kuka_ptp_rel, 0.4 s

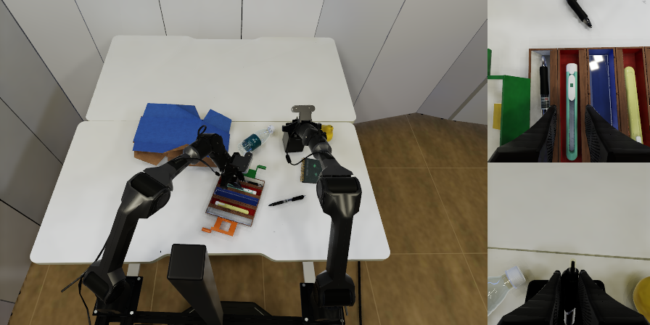R joints 3 132 -100 18 9 -21, 625 -252 113, 81 12 -58, 14 -99 0, 15. L joints -32 135 -112 -27 65 84, 378 -40 60, -12 -44 -89, -96 28 -1, 26. Camera -144 -48 997, 54 0 -84, 4 -100 3

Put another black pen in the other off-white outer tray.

R: PTP_REL {A1 0.08, A2 -1.20, A3 -4.54, A4 -6.33, A5 5.56, A6 6.67}
R: GRIP(0.0)
L: PTP_REL {A1 2.31, A2 -13.51, A3 22.98, A4 -3.10, A5 -12.93, A6 -2.89}
L: GRIP(26.9)
